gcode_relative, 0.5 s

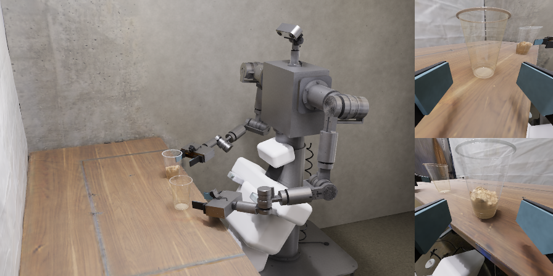R 466 -198 56, 83 54 -11, 55 -84 0, 82. L 523 217 57, 63 -77 -12, -77 -63 -1, 82. Camera 1027 1679 890, -32 -88 -34, -94 34 0

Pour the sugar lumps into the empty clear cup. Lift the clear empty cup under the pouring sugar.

T1 G91 G1 X51.8 Y33.5 Z-9.1 A1.1 B-2.4 C0.0 S82.0
T2 G91 G1 X40.4 Y-53.4 Z-10.6 A-2.6 B-2.2 C0.4 S82.0
